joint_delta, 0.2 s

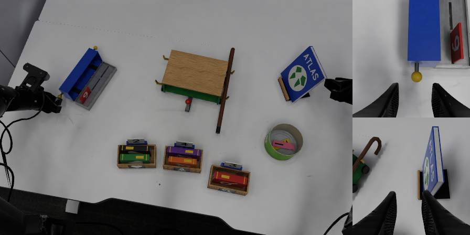R joints -24 113 -94 53 59 -65, 500 -365 217, 61 48 -63, 41 -87 -26, 23. L joints 27 103 -55 -43 31 78, 376 409 75, 47 -14 -87, -27 -96 1, 33. Camera 30 -37 944, 38 7 -92, 19 -98 0

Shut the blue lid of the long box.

R500500500500500500499 L488524492480484518501
